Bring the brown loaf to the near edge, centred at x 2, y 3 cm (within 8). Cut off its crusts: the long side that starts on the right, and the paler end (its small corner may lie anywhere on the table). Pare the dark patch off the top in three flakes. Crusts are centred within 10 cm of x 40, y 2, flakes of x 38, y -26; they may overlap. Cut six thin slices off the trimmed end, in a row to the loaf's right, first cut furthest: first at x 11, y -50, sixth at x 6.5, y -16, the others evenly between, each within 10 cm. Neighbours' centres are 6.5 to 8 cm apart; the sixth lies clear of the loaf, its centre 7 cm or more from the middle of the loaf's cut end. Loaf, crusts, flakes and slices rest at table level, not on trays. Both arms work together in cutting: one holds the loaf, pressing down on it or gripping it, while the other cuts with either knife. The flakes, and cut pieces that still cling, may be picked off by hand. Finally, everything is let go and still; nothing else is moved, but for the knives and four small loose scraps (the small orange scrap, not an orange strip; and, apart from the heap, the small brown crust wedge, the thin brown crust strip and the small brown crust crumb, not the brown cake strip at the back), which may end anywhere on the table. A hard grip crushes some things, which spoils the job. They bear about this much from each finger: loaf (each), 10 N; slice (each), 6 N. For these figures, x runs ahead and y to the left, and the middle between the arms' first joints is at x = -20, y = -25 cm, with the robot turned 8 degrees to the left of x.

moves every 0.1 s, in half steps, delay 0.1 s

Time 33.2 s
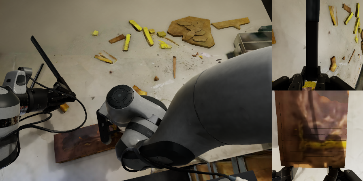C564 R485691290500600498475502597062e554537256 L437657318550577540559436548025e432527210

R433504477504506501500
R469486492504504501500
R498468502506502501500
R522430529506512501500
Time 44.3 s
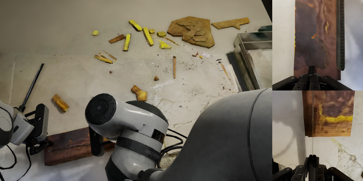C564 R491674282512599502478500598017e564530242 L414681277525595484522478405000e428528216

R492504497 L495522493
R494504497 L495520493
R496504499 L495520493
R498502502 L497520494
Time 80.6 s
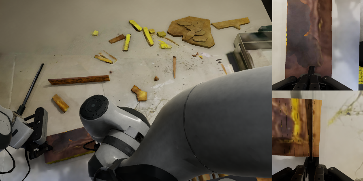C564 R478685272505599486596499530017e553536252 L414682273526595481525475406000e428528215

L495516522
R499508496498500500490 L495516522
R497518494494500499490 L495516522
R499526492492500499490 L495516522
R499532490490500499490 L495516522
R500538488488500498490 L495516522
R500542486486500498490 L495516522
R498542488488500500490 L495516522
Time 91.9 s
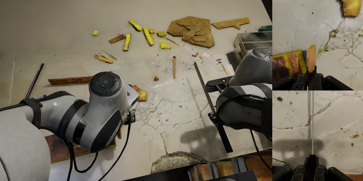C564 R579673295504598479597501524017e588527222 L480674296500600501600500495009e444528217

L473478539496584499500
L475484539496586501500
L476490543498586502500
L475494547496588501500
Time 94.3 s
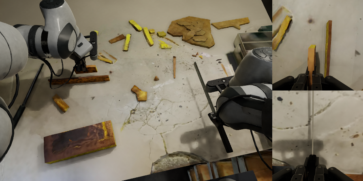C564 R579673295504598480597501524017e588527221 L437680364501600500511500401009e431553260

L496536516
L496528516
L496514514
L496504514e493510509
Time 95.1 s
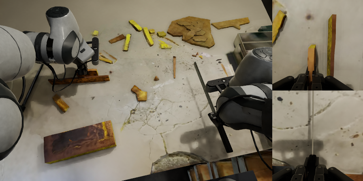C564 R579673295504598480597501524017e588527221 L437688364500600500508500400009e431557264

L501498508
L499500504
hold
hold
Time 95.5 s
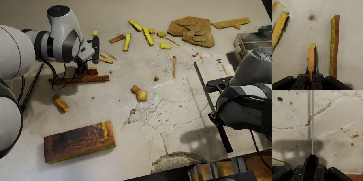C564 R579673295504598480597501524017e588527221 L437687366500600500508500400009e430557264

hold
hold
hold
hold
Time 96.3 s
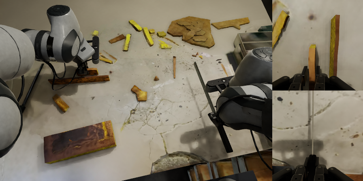C564 R579673295504598480597501524017e588527221 L437687366500600499509500400028e430558265

L500480500
L500458500
L501434492
L502414482
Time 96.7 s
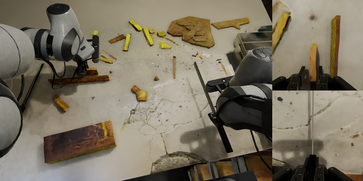C564 R579673295504598480597501524017e588527221 L437686366499600499509499400032e430557264

L502418440500496498527
L504432400500494498527
L508454340500490498526
L512470296500488498513
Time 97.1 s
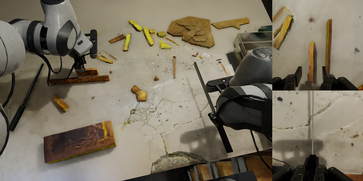C564 R579673295504598480597501524017e588527221 L437676362498600499510499400052e431550258

L513476270503486496500
L513476258503486494500
L509474253503484494500
L507474257505482497500
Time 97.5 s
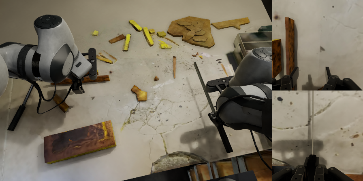C564 R579673295504598480597501524017e588527221 L439674330498600497515497401059e433536238

L505474273506482497500
L505474287506484497500
L504484321508486497500
L504494351508488497500
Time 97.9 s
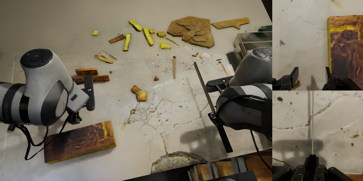C564 R579673295504598480597501524017e588527221 L440673304498600496520496402059e437528219

L506514398508490497500
L507530434509492495500
L509536465507494495500
L511538481507494495500
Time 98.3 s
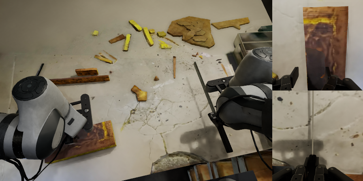C564 R579673295504598480597501524017e588527221 L439675289498600497523498403059e439526207

L512528489505494495500
L511520493503496494500
L509514493503496496500
L507508495503496496500
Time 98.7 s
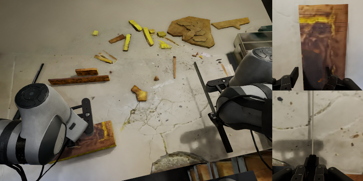C564 R579673295504598480597501524017e588527221 L439678288498600498523499403059e439527209

L506504497505496497500
L506504497505496497500
L505504495503496496500
L505504493
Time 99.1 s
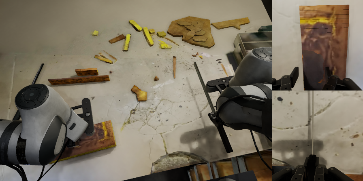C564 R579673295504598480597501524017e588527221 L440679288499600499524500403059e439527210

L505502493
L503500496
hold
hold
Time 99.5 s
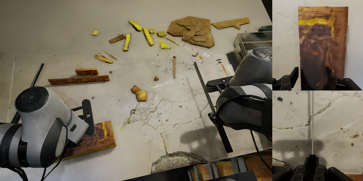C564 R579673295504598480597501524017e588527221 L441680287500600499526499403059e439527210

L496498501
L496498501
hold
hold
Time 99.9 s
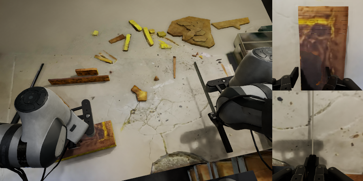C564 R579673295504598480597501524017e588527221 L440679287500600499526499403059e439527210

hold
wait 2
L500508502
L499516504
L500524502
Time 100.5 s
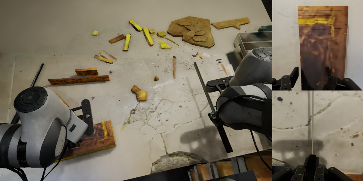C564 R579673295504598480597501524017e588527221 L440679287500600500525500403059e439527210

L500534500
L500530498
L498524500
L498516500
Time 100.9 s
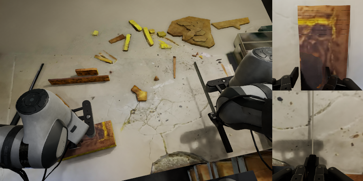C564 R579673295504598480597501524017e588527221 L441682287501600500525500403059e438527212

L496510501
L495508503
L495508503
L495506503500498502474
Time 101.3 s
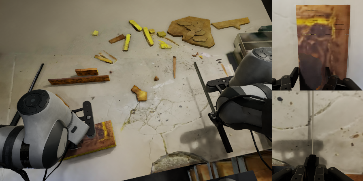C564 R579673295504598480597501524017e588527221 L441683287501600500525500403059e438527213

L495504503500498502474
L495502503500498502475
L496500497498498502489
L497504494
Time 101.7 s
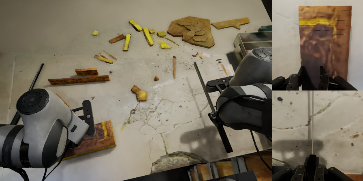C564 R579673295504598480597501524017e588527221 L441682288501600501525501403036e438527213

L497504494
L497504494
L497504494
L497490494
L497478494
L497460494
L497442494
L516432516
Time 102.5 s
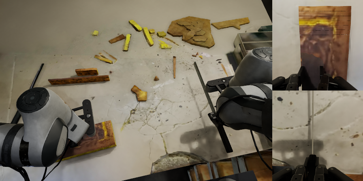C564 R579673295504598480597501524017e588527221 L441681288500600500525499403036e438527212

L537426539
L580444582502500500500
L614464612
L637486636
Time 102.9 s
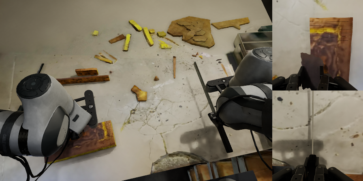C564 R579673295504598480597501524017e588527221 L445673295500600501525501403036e439527210

L643506649
L642518657492500499500
L640524660492500499500
L637524662492500499500
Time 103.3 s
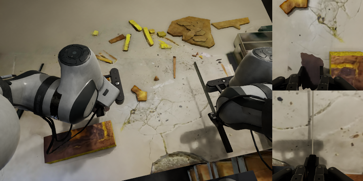C564 R579673295504598480597501524017e588527221 L466670316500600503524503403036e440530225

L637520662494500501500
L637516662
L637512664
L624516654
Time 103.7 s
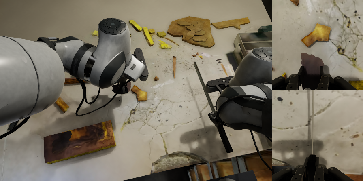C564 R579673295504598480597501524017e588527221 L486672338501600501522501403036e443541246

L612520644
L580538610
L554550580497498504500
L528566548
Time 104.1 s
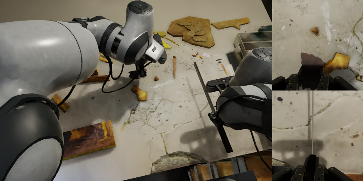C564 R579673295504598480597501524017e588527221 L503677357501600500522500402036e450557262

L510570530
L504558519
L504542517
L506528515
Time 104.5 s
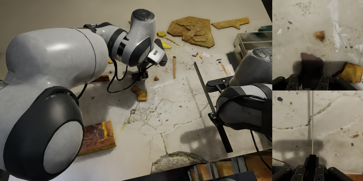C564 R579673295504598480597501524017e588527221 L504688359501600498522498402036e452564267

L508518513
L508506513
L506500513
L506494513
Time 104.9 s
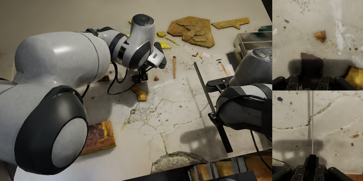C564 R579673295504598480597501524017e588527221 L504692359501600498522498402036e453567269

L504492513
L506492513
L504492513
L505494509
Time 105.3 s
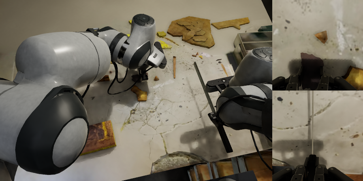C564 R579673295504598480597501524017e588527221 L504692360500600499522499403036e453567269

L503498505
hold
hold
hold
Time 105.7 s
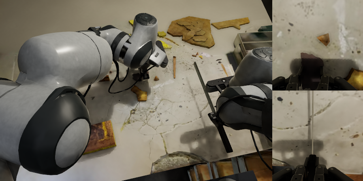C564 R579673295504598480597501524017e588527221 L505691361500600500523500403036e454568269

hold
hold
hold
hold
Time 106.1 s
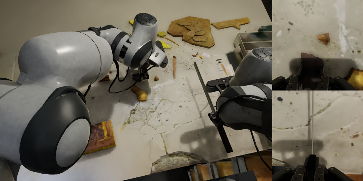C564 R579673295504598480597501524017e588527221 L505692361499600500523500403036e454568269

L500496498500502500523
L500496498500502500523
L500496498500500500523
L500496498500500500511
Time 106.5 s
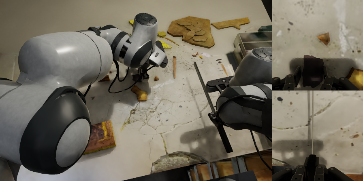C564 R579673295504598480597501524017e588527221 L504692361499600500523500403054e454568269

L500474498
L500454498
L497426495
L495404489
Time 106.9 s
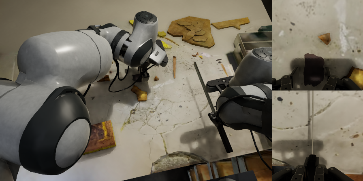C564 R579673295504598480597501524017e588527221 L504689362499600500523500403059e453567268

L476406466498500498507
L459416444499500496507
L419444398497500495507
L384466359495500493500
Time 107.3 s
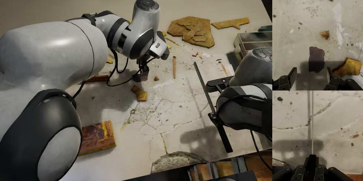C564 R579673295504598480597501524017e588527221 L500676360497600501523502403066e450557262

L361480334497500494500
L349484318497500492500
L348482310499498492500
L351480308499498494500
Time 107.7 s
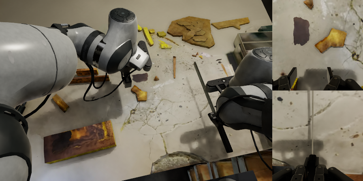C564 R579673295504598480597501524017e588527221 L480675341497600499523500403066e443543249

L352478312
L354478315
L355478321505498495500
L354478325505498495500
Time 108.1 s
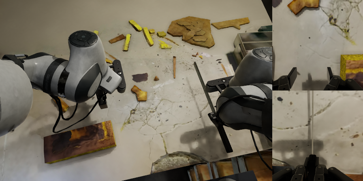C564 R579673295504598480597501524017e588527221 L458674317498600497523497403066e438532230

L352480326506496497500
L350480330506496497500
L360480340508496497500
L371480349508496497500
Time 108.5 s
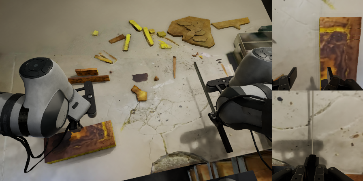C564 R579673295504598480597501524017e588527221 L436672294499600495524496403066e438527210

L396490373510496497500
L418500394510498497500
L449520427510498497500
L470536454508498497500
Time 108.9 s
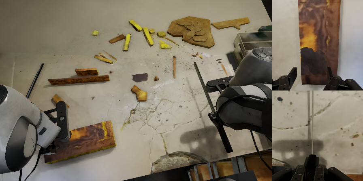C564 R579673295504598480597501524017e588527221 L421672279499600497525497403066e439526197

L486542472506500499500
L492544483
L493536489
L493528491
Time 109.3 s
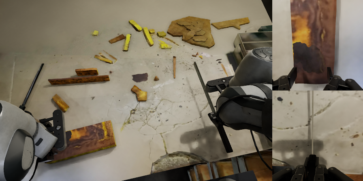C564 R579673295504598480597501524017e588527221 L420676276499600499525499403066e438526197

L491518491
L491512493
L491508493
L491506495
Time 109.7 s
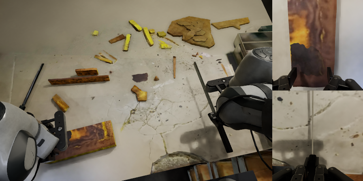C564 R579673295504598480597501524017e588527221 L420678276499600499525499403066e438526200

L491506491
L495506491
L501504494
L505502497
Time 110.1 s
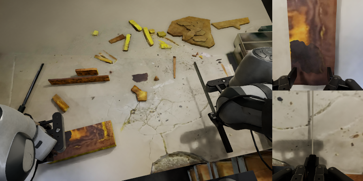C564 R579673295504598480597501524017e588527221 L419679275499600499525500403066e438526200

L504500501
L504500501
hold
hold
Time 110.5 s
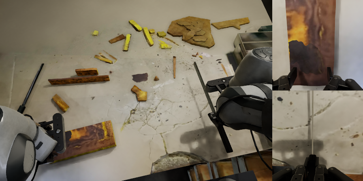C564 R579673295504598480597501524017e588527221 L419679275499600499525500403066e438526200

hold
hold
hold
L500506502
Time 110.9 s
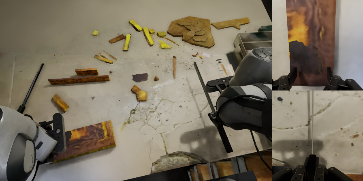C564 R579673295504598480597501524017e588527221 L419679275499600500525500403066e438526200

L501514504
L501520504
L502526502
L500526502
L500526502
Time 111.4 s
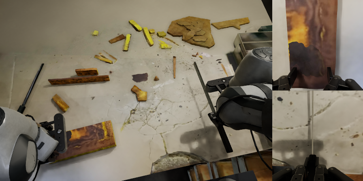C564 R579673295504598480597501524017e588527221 L420681276500600500525500403066e437526203

L498518502
L498512502
L497506504
L497504504
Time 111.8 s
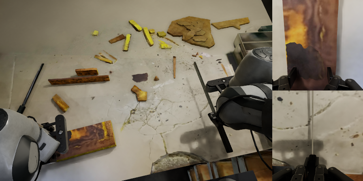C564 R579673295504598480597501524017e588527221 L420683275500600500525500403066e436526206

L497504504
L497504504
L497502504498498500476
L497500504498498500476
L497498504500498500476
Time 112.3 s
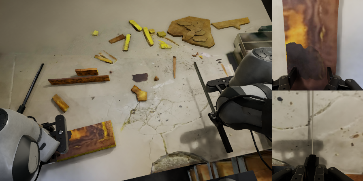C564 R579673295504598480597501524017e588527221 L420683276500600500525500403059e436526206

L501498494498498500491e501500492
L501500496
L501500496
L501500496
L501500496
L501486496
L501472496
L501456496
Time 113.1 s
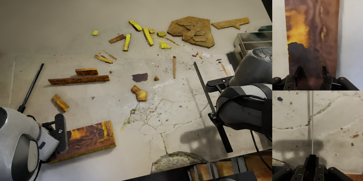C564 R579673295504598480597501524017e588527221 L419683276500600500525500403047e436526205

L501440496
L516428518
L533422539
L570438582
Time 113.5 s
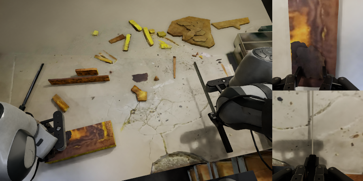C564 R579673295504598480597501524017e588527221 L419678277500600498525499403047e437526202

L603458617502500500490
L624476642
L634494656
L631508663495498495490
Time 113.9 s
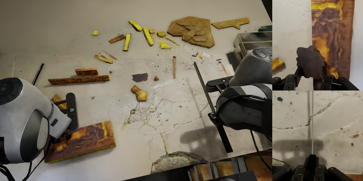C564 R579673295504598480597501524017e588527221 L432671293498600502524503403047e439527205

L623514666492498497490
L615516667492500499490
L613512667494500501490
L612508669
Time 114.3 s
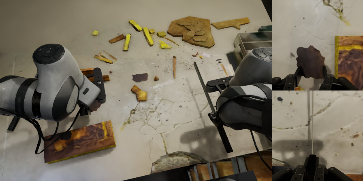C564 R579673295504598480597501524017e588527221 L453672320502600501523501403047e437532228

L612506669495500503490
L610504668497500506490
L610502670497500508490
L608502672497498508490
